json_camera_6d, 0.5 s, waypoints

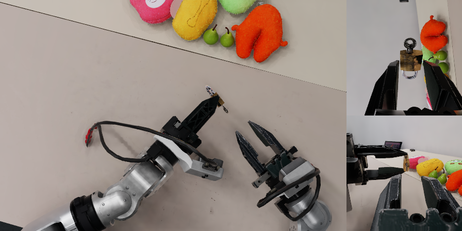R 118 25 764, -62 -78 8, 78 -60 16, 22. L 64 -21 773, 68 -71 21, -13 16 98, 24. Camera 846, 0 -22 -97
{"right": {"position": [0.118, 0.025, 0.764], "rotation": [0.078, -0.157, -0.985, 0.781, -0.605, 0.158], "gripper": 0.022}, "left": {"position": [0.064, -0.021, 0.773], "rotation": [0.727, 0.687, -0.019, -0.128, 0.163, 0.978], "gripper": 0.024}}

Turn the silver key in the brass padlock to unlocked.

{"right": {"position": [0.111, 0.023, 0.763], "rotation": [0.079, -0.155, -0.985, 0.771, -0.616, 0.159], "gripper": 0.022}, "left": {"position": [0.069, -0.019, 0.769], "rotation": [0.743, 0.668, -0.033, -0.089, 0.147, 0.985], "gripper": 0.000}}
